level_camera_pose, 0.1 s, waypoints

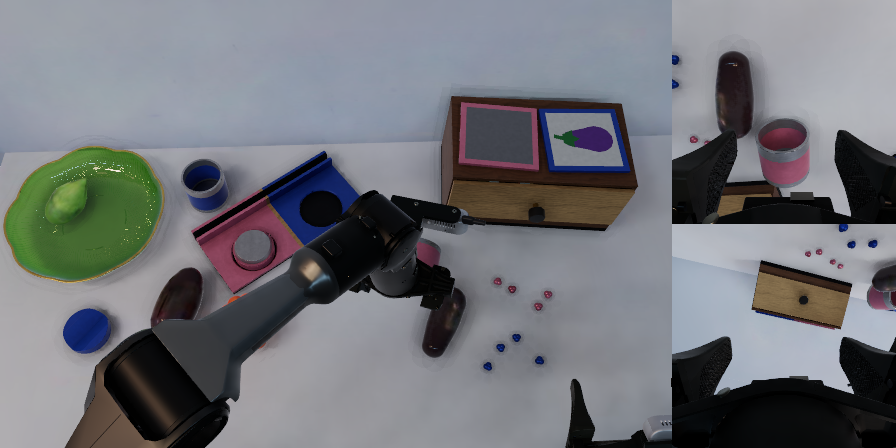R 311 692 177, 5 28 96, -98 22 -1, 100. L 68 746 323, 16 98 13, -94 11 31, 76. Camera 855, -2 87 49, 100 2 0
R578673294505528596402522499100 L517687331516598513406511531076

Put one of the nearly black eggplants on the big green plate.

L534694326515594530409501541074
